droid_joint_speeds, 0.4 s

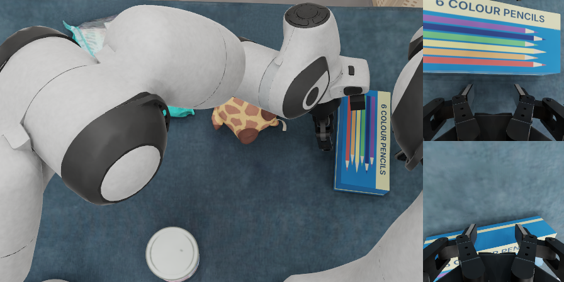R joints -9 18 -23 -139 24 132 3, 345 -432 48, -20 35 -91, -96 12 26, 55. L joints -30 40 -22 -107 -15 145 14, 366 -282 43, -26 -27 -93, -96 10 25, 56. Camera 21 -49 1027, 31 0 -95, 1 -100 0

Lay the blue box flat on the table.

[0.02, -0.02, 0.04, -0.05, 0.02, 0.04, 0.04, 0.36, -0.07, 0.06, 0.02, 0.10, 0.01, -0.02, -0.04, 0.34]
